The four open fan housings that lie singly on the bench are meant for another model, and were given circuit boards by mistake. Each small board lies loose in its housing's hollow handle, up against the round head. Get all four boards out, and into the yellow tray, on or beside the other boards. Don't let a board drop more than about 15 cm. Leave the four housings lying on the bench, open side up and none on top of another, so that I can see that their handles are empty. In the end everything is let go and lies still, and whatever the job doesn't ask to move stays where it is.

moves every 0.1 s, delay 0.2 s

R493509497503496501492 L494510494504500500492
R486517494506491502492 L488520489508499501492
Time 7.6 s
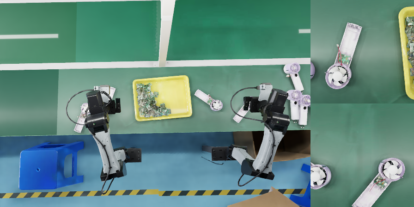C582 R617794298500587549600499501098 L441795296500589546600499502098

R479523492509488503495 L485529483511499501495
R475519495513486504500 L486525485516501501500
R473517499515485504500 L486523491518503502500
R478511503513487503500 L490515499516504502500
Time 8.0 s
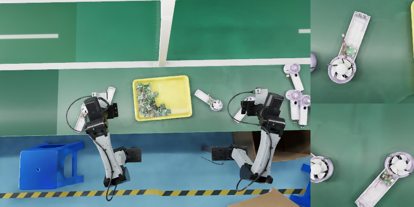C582 R613804294495586550600501508091 L436806288497587549600498508091

R479512504513487503500 L492517501515506502500
R479514504514486504500 L491520501516506502500
R476521501514485504500 L490528495516505502500
R479513502512487504500 L494518498515505502500
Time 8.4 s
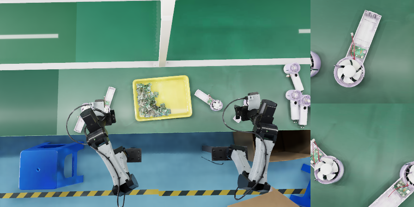C582 R608812292487582556598503519091 L431816284496581558600498509091

R479512504513487504500 L495516501516506503500
R480514504514486504500 L494519503517506503500
R478522500514484504500 L493528499517505503500
R481514502513487504500 L496519501514506503500
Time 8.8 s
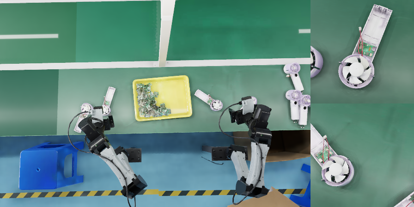C582 R603821290479577560596504529091 L427827281494574566599498511091

R482512504514486504500 L497517504515507504500
R482515505514486504500 L497519505515507505500
R482520502513485504500 L497527502514505504500
R485514502512487504500 L499520503512505504500
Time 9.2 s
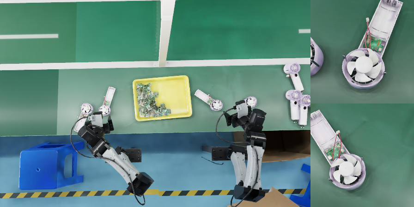C582 R598831289469572563591504540091 L425838278494568573599497511091

R488509504512489504500 L499503507511506504500
R490506505512491503500 L499492508509506505500
R490507504511492503500 L500489507507505504500
R491505504509493502500 L502493505505504502500
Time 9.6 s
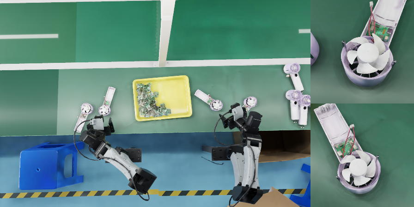C582 R595839287462567563587504549091 L424845278494563577599498510091

R493502504508494502500 L503495504504503500500
R494500504508494502500 L504496503504503500500
R494501503507494502500 L504496503503503500500
R494502502506495503500 L504497502503503499500
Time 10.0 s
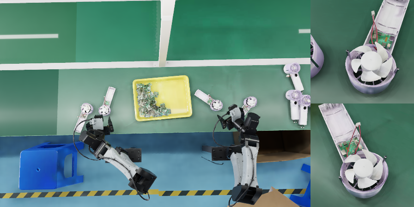C582 R594843288459564564585502553091 L424844278493562578600500509091

R494502502506495503500 L504497502503503499500
R495501502505496502500 L504497502503503499500
R496498502505496502500 L505497502503503500500
R496495502504497502500 L504497502503503500500
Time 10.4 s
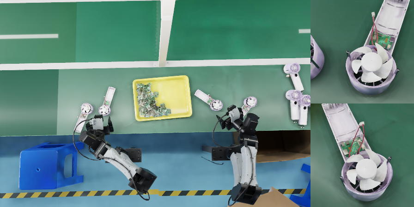C582 R593846287456562565584501555091 L424844278493561579600500509091

R496494501504497502500 L504498502502503499500
R496495501503498502500 L504497502502503499500
R496496500503498502500 L504497502503503499500
R496496500502498502500 L504496502503503500500
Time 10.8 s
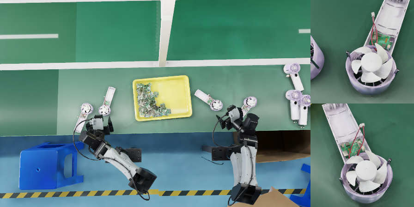C582 R593845288456561566583500556091 L424844278493561579600500509091

R496497500502498502500 L504496502503503500500
R496497500502498502500 L504497502503503500500
R496497500502498502500 L504498502502503499500
R496497500502498502500 L504498502502503499500
R496497500502498502500 L504498502502503499500
R496497500502498502500 L504496502503503500500
R497497500502498502500 L504496502503503500500
R497497500 L504496502503503500500
R499498500 L504497502502502499500
L505497502503502499500
L504498502502502499500
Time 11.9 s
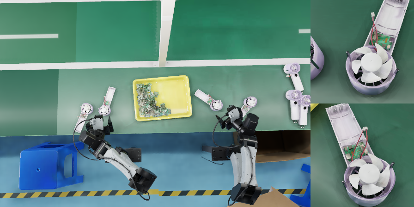C582 R592845288454560566582501557091 L424844278493561579600500508091

L504498502502502499500
L504498502502503499500
L504498502502502499500
L504497502502502499500
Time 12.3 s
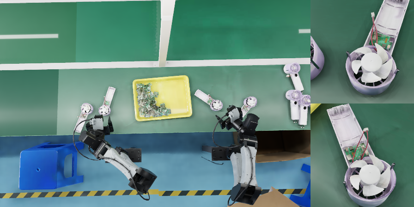C582 R592845288454559566582501557091 L424844278493561579600500508091

L504497502503502499500
R495507509 L504505512502502499500
R491515518 L504512523502502499500
R489524525 L503522530
R492531529 L497528532
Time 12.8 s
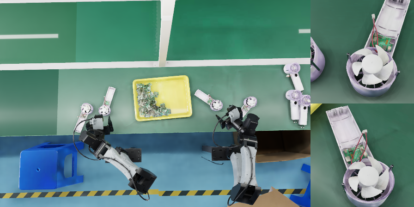C582 R590846289452558566581501559091 L425845281495560580600501506091

R497527529503504498500 L492527527504496502500
R499521528506505498500 L489521525506495504500
R501513525509504498500 L489512520507496505500
R501510521508504498500 L489506518508497506500
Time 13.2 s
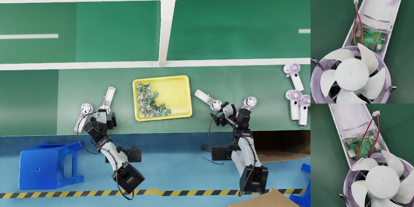C582 R587860294451563560580506559091 L427860287499565576600495505091

R502507516507503498500 L491502513508498505500
R501505513506503498500 L494503510506499504500
R502503510505503499460 L496500508505499503460
R501503508503502499460 L497499506504500502460
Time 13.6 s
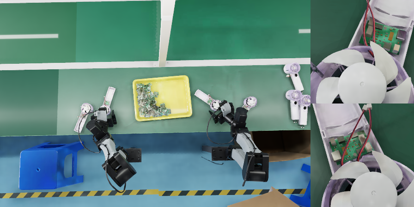C582 R587864297452561563581503559091 L425864290495563578600498508091

R502501507502502499478 L499498504504500501479
R501501504501502499488 L500498503503500501488
R501501503500502499488 L501498502502501501488
R501501503500502499488 L501498502502500500488
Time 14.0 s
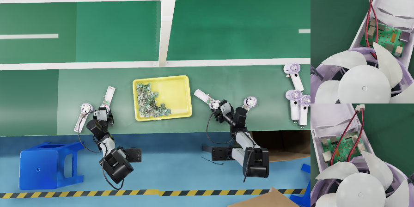C582 R587865298452559565581502558063 L424865291494561579600499508063

R501490503 L501487502
R501478503 L501476502
R501461503 L501459502
R501449505 L500446504
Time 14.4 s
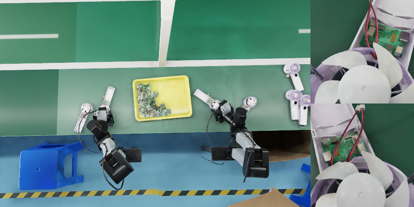C582 R587863297452559565581501558063 L424863291493561579600500509063

R501456502497502499490 L502452502
R501469497493502499490 L505466497497501496490
R501491493491502500490 L508488494494501494490
R501499494492502500490 L508498495495501494490
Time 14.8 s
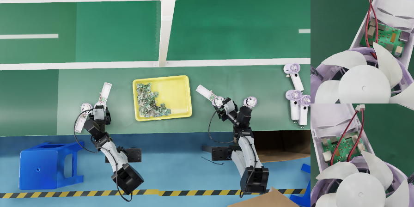C582 R587846300452554569581497558063 L422845293491556582600504509063

R501501497495502499490 L505499498498501497490
R501497501498502499490 L503495501
R501494503 L501492503
R501493505 L501491503
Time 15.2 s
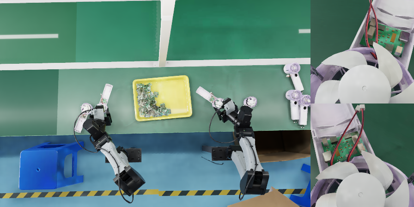C582 R587847298452559565581502558063 L424847291494561579600499509063

R501492505 L501491503
R501492505 L501491503
R501492505 L500491503
R501492505 L500490504
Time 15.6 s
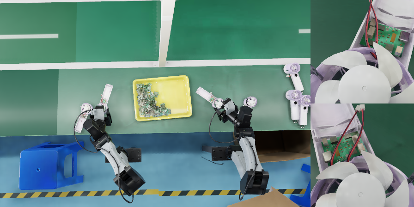C582 R587848298452560565581502558063 L424847291494562579600499509063

R501492505 L500490504
R501492505 L500490504
R501494504 L500490504
R500497503 L500490504
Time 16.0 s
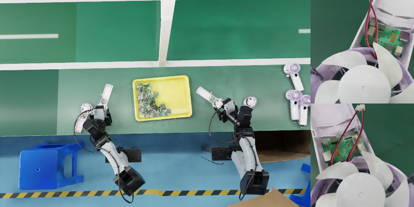C582 R587846298453560565582501557063 L424847291494562579600499509063

L500490504
L500492503
L501495502
L501498501
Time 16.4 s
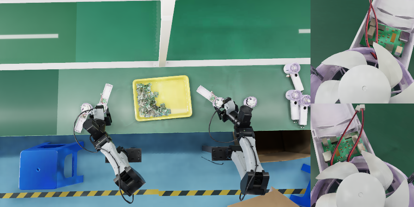C582 R587846299454559566582500557063 L424845291493560580600500509063

L502499501
L502499501
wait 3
R490495501500502505490
R480490501500505510490
R468485502500507515490
R464483503501510517490
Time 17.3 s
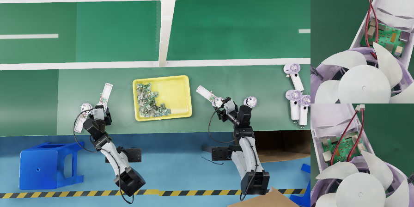C582 R584845299452559565582504557063 L424845292493560580600500508063

R466487504500512517490
R467492505499514518490
R468494506499515518490
R470496508500515518490
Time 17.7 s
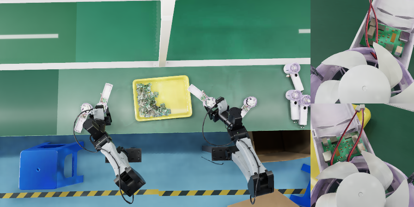C582 R569839298446550567582516554063 L424845292494560580600500508063

R470496509501516518490
R470494510502517519490
R470492510502516519490
R470490511503517520490
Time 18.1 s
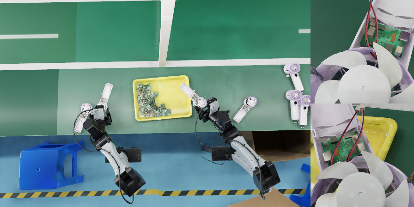C582 R555840298443544569582530548063 L424845292494560580600500508063

R470489512504517521490
R470486513504516521490
R468481514505516522490
R465475516506517524490
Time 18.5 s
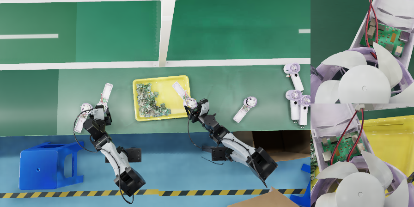C582 R542843297444540573582542539063 L424845292494560580600500508063

R465477514506516523490
R467481512505516523490
R468484512505516523490
R470486511504515522490
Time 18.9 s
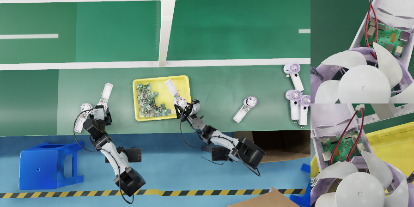C582 R528841299446529579577556532063 L424845292494560580600500508063

R472488510504515523490
R477488509503515524490
R486490508503514520490
R491491507502514521490
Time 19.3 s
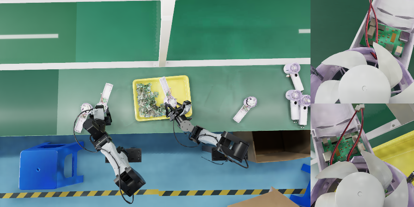C582 R514840301450517585567569526063 L424845292494560580600500508063

R494492507502514520490
R495495506501512518490
R497498504501512518490
R500498504501512518490
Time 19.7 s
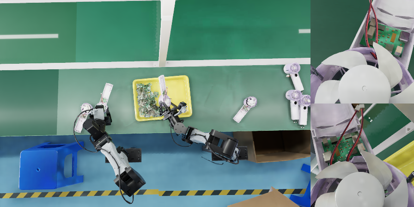C582 R508838302456507590556580521063 L424845292494560580600500508063

R501499503500511517490
R502500503500512519490
R502500503500513522490
R502501503500514524490
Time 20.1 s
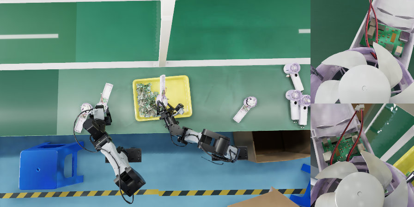C582 R506838303463500593542589517063 L424845292494560580600500508063

R504503502500515524490
R508502502494510540490
R510502502488505555490
R511503502484500566490
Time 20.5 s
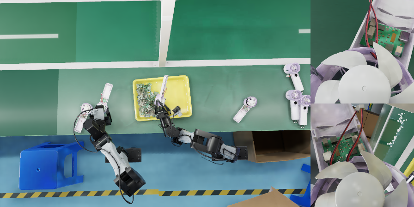C582 R503837303474492596518597513063 L424845292494560580600500508063

R508504501483497572490
R506505501487497553490
R505506501492498533490
R505507501495500515490
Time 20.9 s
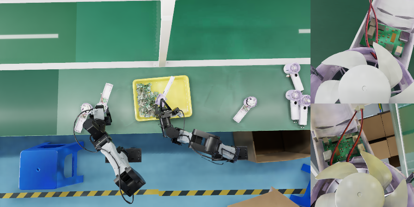C582 R505836303479491597456590499063 L424845292494560580600500508063

R505507501497501506490
R504507501
R504507501
R504507501
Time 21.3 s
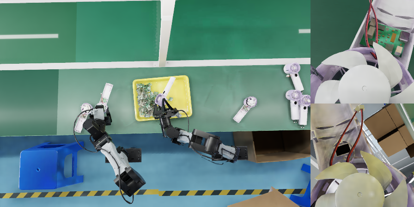C582 R505836303479491597443582495063 L424845292494560580600500508063

R504507501499501497490
R504507501499501497490
R504507500500501497490
R504507500500501496490
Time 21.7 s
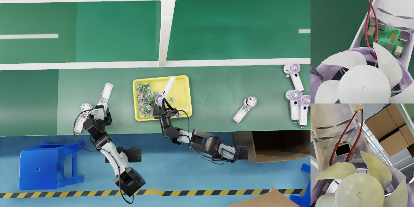C582 R505836303480491597442581495063 L424845292494560580600500508063

R504507501500501496490
R504507501499501496490
R503508501499501496490
R503508500504503474490
R504507501509505451490
R504508500514507433490
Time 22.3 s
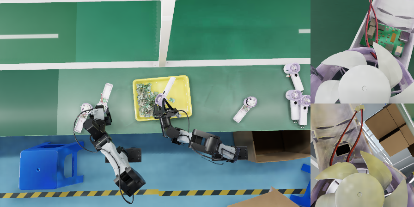C582 R505836303480491597444583496063 L424845292494560580600500508063

R504508500516508423490
R514507500509505433490
R524507500501502446490
R538505500495501458490
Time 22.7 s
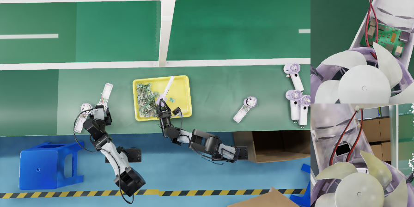C582 R505836303480491598500600509063 L424845292494560580600500508063

R544498501493500467490
R538500503494500476490
R540509502492499476490
R542516500491498474490
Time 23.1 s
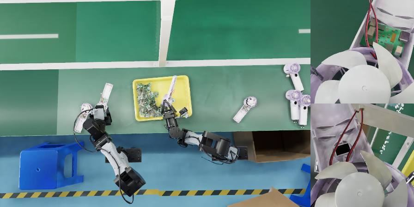C582 R517834302480502598531595504063 L424845292494560580600500508063

R539515500492499477490
R541511501492499478490
R543513499491499476490
R541514498491499478490
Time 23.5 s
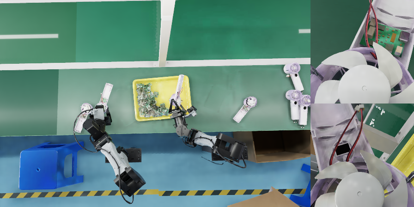C582 R526835303479512597547588499063 L424845292494560580600500508063

R543515498491499477490
R545519498490498476490
R542520498491499477490
R544519497491499477490
